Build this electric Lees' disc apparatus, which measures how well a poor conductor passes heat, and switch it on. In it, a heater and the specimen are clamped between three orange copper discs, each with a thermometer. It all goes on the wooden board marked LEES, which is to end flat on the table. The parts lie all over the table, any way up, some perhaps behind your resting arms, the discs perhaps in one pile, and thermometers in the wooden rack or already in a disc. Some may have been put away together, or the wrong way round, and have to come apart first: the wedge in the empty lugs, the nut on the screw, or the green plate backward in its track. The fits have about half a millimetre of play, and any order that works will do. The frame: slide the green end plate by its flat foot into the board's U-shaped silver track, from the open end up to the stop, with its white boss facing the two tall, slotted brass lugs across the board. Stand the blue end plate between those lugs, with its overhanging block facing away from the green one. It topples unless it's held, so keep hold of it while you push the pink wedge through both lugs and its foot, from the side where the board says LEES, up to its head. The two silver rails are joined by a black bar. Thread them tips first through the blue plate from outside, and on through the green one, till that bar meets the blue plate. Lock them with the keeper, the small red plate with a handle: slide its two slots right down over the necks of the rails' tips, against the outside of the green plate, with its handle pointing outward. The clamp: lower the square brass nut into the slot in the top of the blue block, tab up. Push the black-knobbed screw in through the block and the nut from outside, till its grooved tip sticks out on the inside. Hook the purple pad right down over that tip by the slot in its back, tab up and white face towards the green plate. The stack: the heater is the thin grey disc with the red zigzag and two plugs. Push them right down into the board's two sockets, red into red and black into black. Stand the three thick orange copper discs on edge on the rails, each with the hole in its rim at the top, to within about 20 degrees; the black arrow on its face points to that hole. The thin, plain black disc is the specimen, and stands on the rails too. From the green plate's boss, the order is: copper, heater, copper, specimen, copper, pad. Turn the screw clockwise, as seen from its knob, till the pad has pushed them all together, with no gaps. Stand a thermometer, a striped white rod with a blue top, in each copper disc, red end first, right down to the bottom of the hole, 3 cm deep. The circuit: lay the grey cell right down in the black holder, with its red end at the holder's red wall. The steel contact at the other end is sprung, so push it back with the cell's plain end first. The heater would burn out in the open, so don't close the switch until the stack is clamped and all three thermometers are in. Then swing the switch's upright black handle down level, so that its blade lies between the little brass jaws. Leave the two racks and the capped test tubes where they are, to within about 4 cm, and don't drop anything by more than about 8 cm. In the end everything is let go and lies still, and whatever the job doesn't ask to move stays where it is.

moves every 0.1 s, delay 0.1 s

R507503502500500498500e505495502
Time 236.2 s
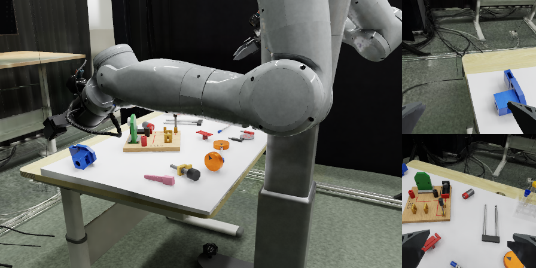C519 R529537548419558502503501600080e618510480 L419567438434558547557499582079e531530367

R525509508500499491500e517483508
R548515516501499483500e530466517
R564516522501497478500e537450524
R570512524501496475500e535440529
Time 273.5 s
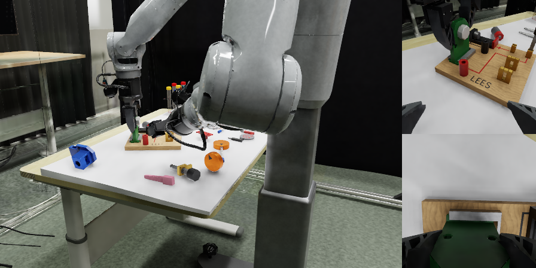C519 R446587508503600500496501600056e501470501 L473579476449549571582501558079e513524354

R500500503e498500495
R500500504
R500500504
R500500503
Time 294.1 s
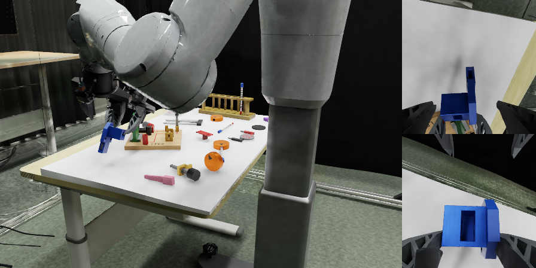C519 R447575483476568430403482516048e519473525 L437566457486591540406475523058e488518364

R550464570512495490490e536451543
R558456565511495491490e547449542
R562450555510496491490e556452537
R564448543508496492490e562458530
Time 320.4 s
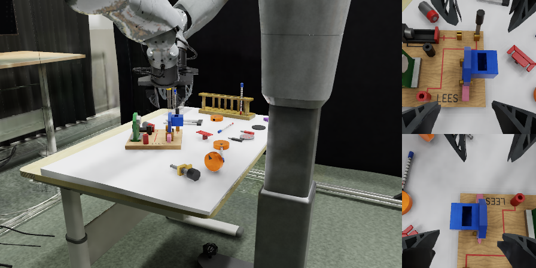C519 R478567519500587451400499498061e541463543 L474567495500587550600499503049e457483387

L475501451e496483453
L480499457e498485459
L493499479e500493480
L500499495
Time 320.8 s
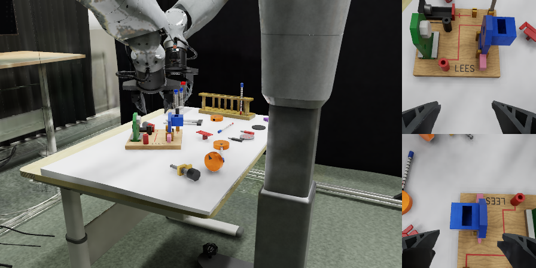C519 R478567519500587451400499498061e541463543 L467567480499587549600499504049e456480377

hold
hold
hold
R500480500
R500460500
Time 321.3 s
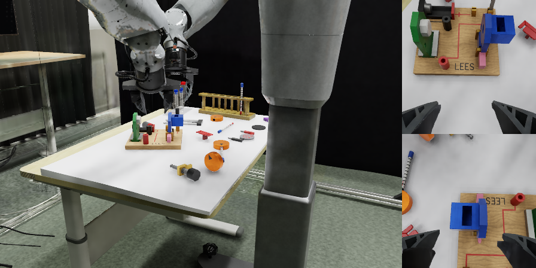C519 R479562519502587451400501498061e542461543 L467567480499587549600499503049e456479376

R497469500
R497488500
hold
hold
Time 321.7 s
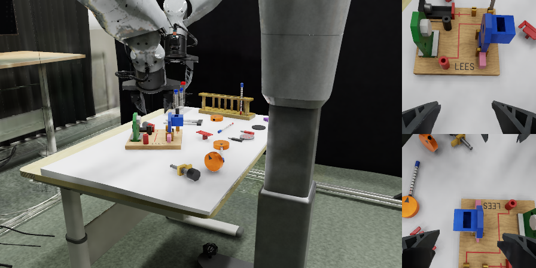C519 R478557519500587451400499498061e545458544 L467567480499587549600499503049e456479376

hold
R498501499499503500500e501501500
R492502497497510502500e504503502
R485504498494519503500e510506503
R481506502493528504500e515509505
R478509512493535503500e520511505
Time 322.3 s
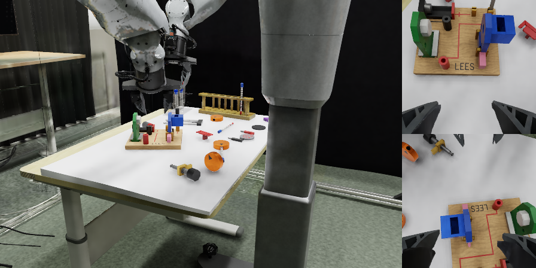C519 R471558520479583448405496531061e549461545 L467567480499587549600499503049e456479376

R481512523494540501500e523512505
R488517537496544499500e526511505
R503523548498546496500e529510504
R519528556500546492500e530509503
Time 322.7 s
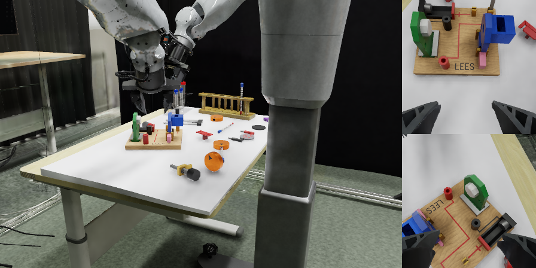C519 R467565537453582468443500582061e559464547 L467567480499587549600499503049e456479376

R536532557501543489500e529508502
R549532554502539486500e528506501
R560531547502533484500e526505500
R561525537502527484500e523503499
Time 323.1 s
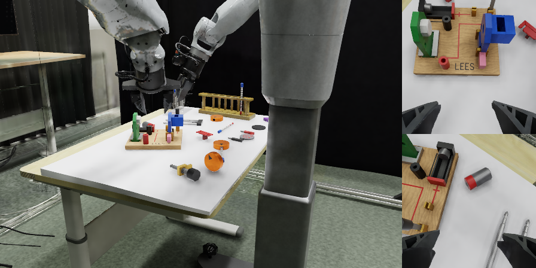C519 R484576556458591493489503599061e569466547 L467567480499587549600499503049e456479376

R557520527502522485500e520502499
R544514517502516489500e515501499
R527508508501509493500e509501499
R511503502500503497500e503500500
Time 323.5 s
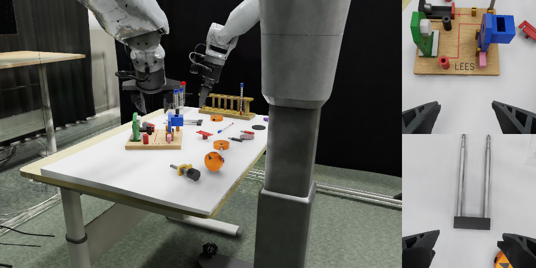C519 R503583565474597504514500599061e575467547 L467567480499587549600499503049e456479376

hold
hold
hold
hold
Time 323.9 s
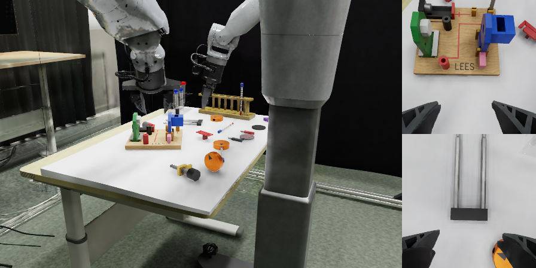C519 R503583565474596504514500599063e574468547 L467567480499587549600499503049e456479376

R498506500500500500509
R497512500500500500509
R498515500500500499506
R499511501
R498511501
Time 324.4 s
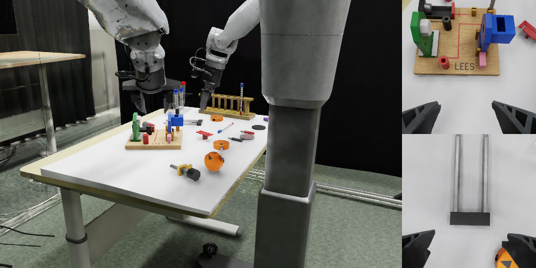C519 R501587565474597504514500599070e571469547 L467567480499587549600499503049e456479376

R498514501
R498516500
R499513500
R499512501
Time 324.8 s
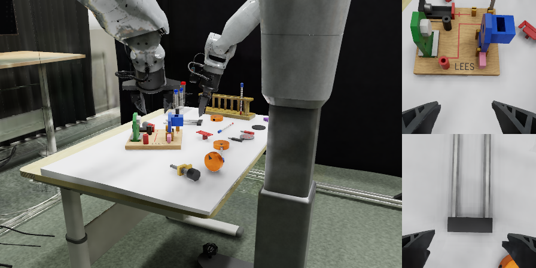C519 R500592565474597504514500599070e568472547 L467567480499587549600499503049e456479376

R498514501
R499512501
R499510500
R499510501
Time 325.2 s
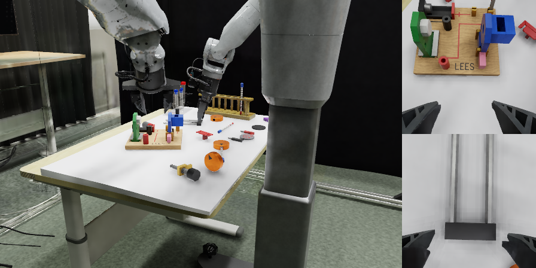C519 R499596565474597504514500599070e564474546 L467567480499587549600499503049e456479376

R499510500
R499509500
R500507501
R500506501
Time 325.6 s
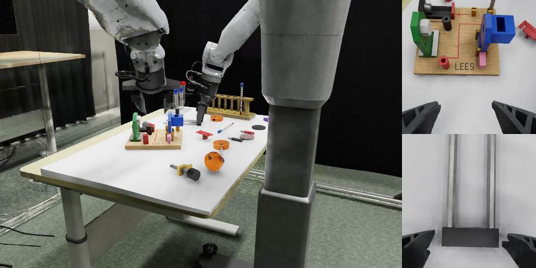C519 R498599565474597504514500599070e562476546 L467567480499587549600499503049e456479376

R500504501
R500502500
R501501500500500500460
R501501500500500500460
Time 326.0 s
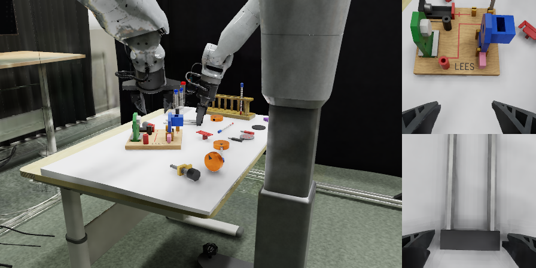C519 R498600565474597504514500599056e561476546 L467567480499587549600499503049e456479376

R501501500500500500460
R501501500500500500460
R501501500500500500460
R501501500500500500460
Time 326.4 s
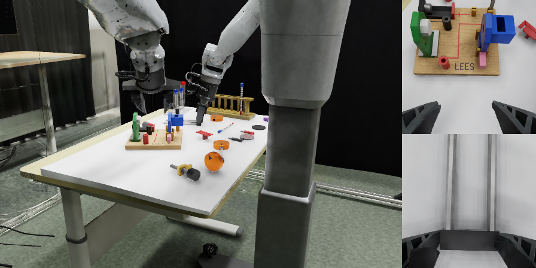C519 R498600565474596504514500599054e562476546 L467567480499587549600499503049e456479376

R501494500
R502488500
R500477502
R499470502
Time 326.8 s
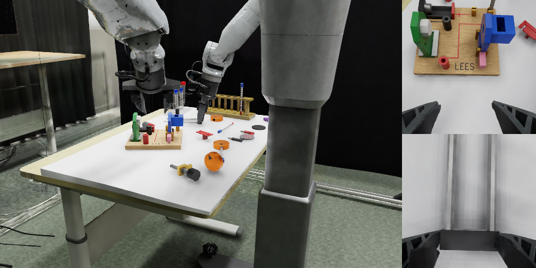C519 R499596565475597503514500599054e565473546 L467567480499587549600499503049e456479376

R497458502
R496449502
R494465502
R494486502
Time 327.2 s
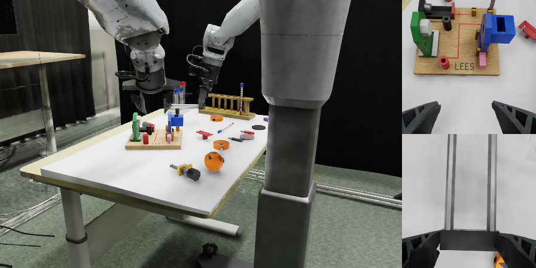C519 R499580566474597504514500599054e572468547 L467567480499587549600499503049e456479376

R499498500
hold
hold
R503501500501500498490e500500500
R514504496503499495490e504499500
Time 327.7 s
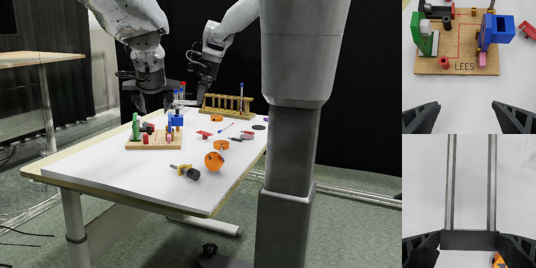C519 R499580565475597504514499599054e574467547 L467567480499587549600499503049e456479376

R526507490506497493490e510498499
R539509485509495490490e515498499
R546506481510494488490e518497498
R548501477511492488490e520497497
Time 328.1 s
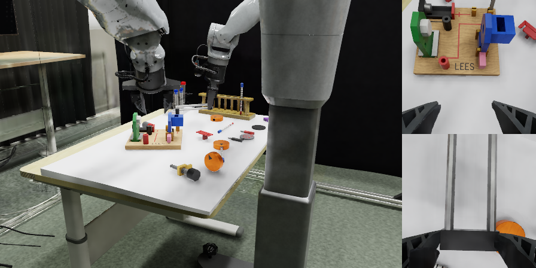C519 R516583560490598518505483598054e579466547 L467567480499587549600499503049e456479376

R545496476512491489490e521497496
R539491475512490491490e520498496
R532488476511489493490e518498496
R525487478508490495490e516498496
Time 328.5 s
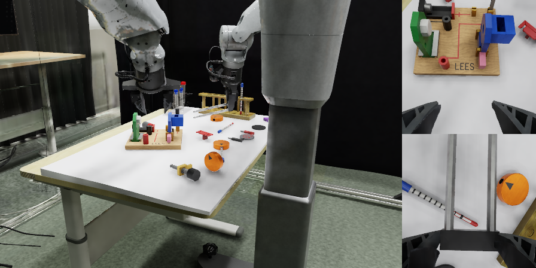C519 R529579553498594533491467594054e585465545 L467567480499587549600499503049e456479376

R516487483506493497490e512498497
R508491490504496498490e507499498
R503496495e503500499
R501499498
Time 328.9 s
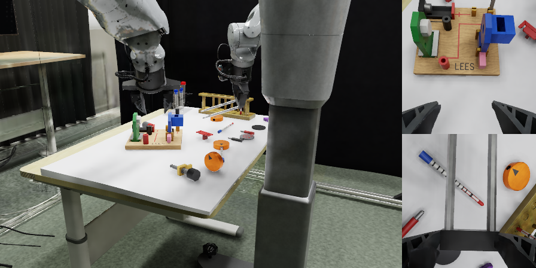C519 R534576548498592538483462591054e589464544 L467567480499587549600499503049e456479376

hold
hold
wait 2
R498503496499500502490e500500500
R494510483494501505490e498502500
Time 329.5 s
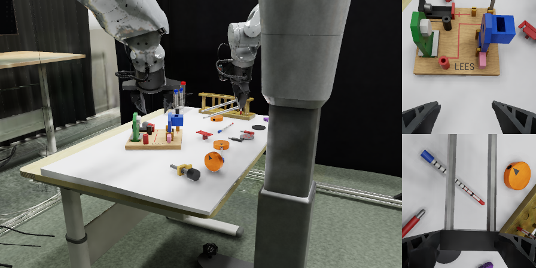C519 R533576548497592538484462591054e589465544 L467567480499587549600499503049e456479376

R491518466488502507490e496504501
R487521452484503510490e493506502
R484521444482503512490e492507502
R484519441481503512490e492508502
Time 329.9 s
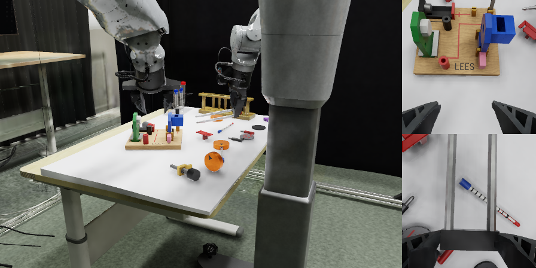C519 R527583531484597519492480598054e587466545 L467567480499587549600499503049e456479376

R486514445482503510490e493508501
R489509455485503508490e494507501
R493505471491502505490e497505500
R498502488496500502490e499502500
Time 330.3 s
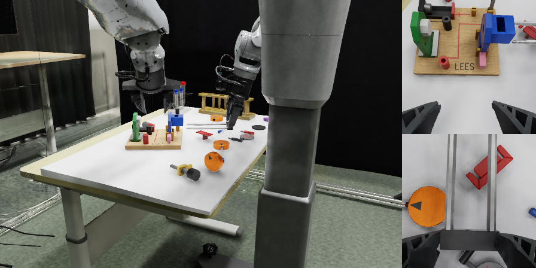C519 R522587513473596500498499600054e585469545 L467567480499587549600499503049e456479376

R500500496
hold
hold
hold
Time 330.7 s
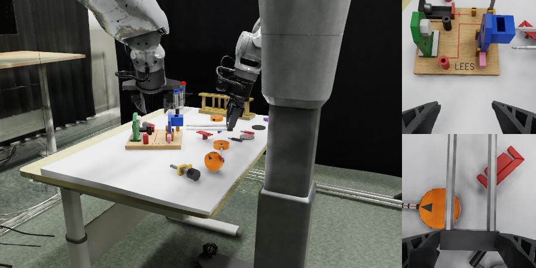C519 R522587512472596499497500600054e585469545 L467567480499587549600499503049e456479376

hold
R498500500
R497500501
R496499501
R495499502
R495499502
R496500501
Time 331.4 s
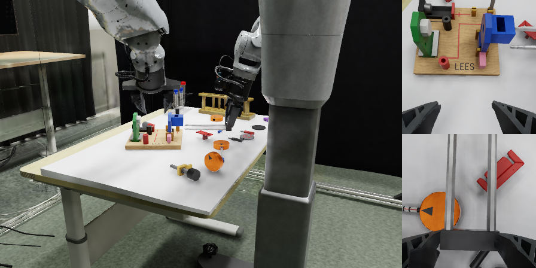C519 R521587512472596498497501600054e584469545 L467567480499587549600499503049e456479376

R496500501
R495500501
R494500502
R496500502
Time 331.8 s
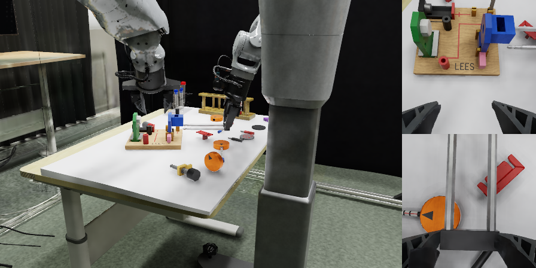C519 R519587512472596498497501600054e583470545 L467567480499587549600499503049e456479376

R496500502
R496500502
R495500502
R495500502
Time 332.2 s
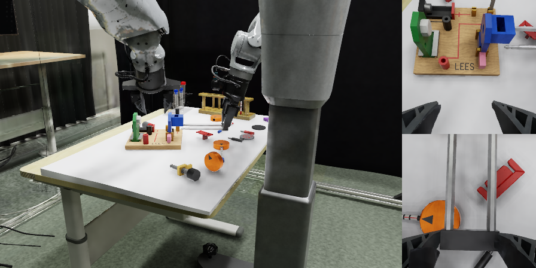C519 R518587512472596498497501600054e582470546 L467567480499587549600499503049e456479376

R496500501
R496500501
R496500502
R495500502
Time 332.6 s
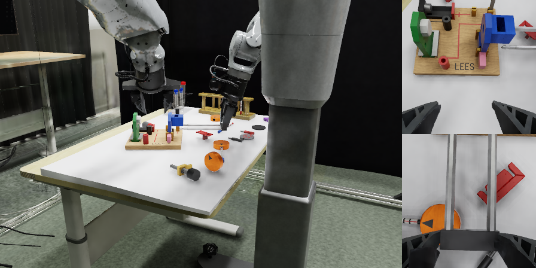C519 R517587512472596498497501600054e581470546 L467567480499587549600499503049e456479376

R495500502
R496500501
R496500502
R495500502
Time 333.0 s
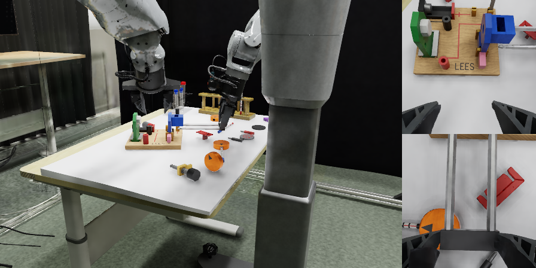C519 R516587512472596498497501600054e580471546 L467567480499587549600499503049e456479376

R495500502
R495500501
R496500501
R496500502
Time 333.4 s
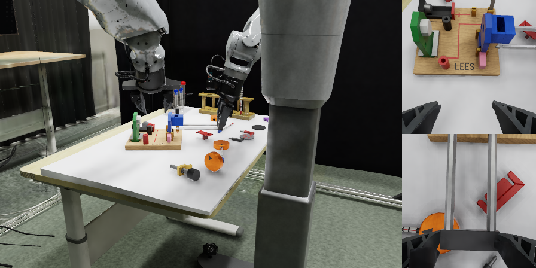C519 R514587512472596498497501600054e579471546 L467567480499587549600499503049e456479376

R496500502
R495500502
R496500501
R496500502
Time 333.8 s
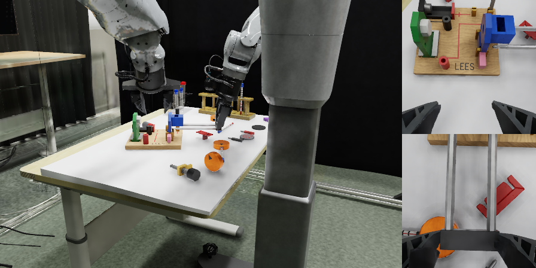C519 R513587512472596498497501600054e578471546 L467567480499587549600499503049e456479376

R495500501
R496500502
R496500501
R496500502
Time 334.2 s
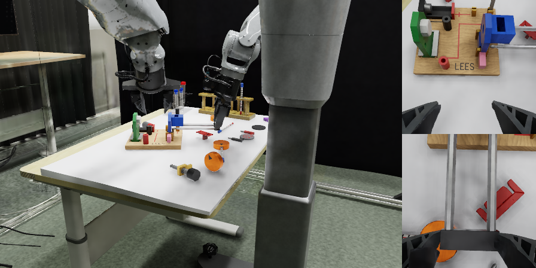C519 R512587512472596498497501600054e577472546 L467567480499587549600499503049e456479376

R495500501
R496500502
R496500501
R496500502
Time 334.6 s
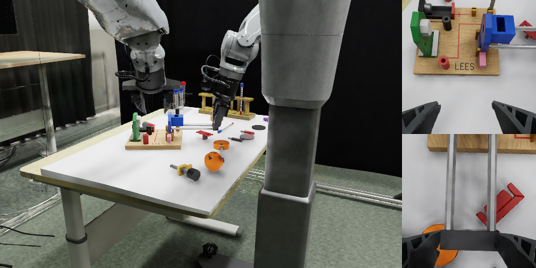C519 R510587512472596498497501600054e576472546 L467567480499587549600499503049e456479376

R495500501
R495500502
R495500501
R495500501
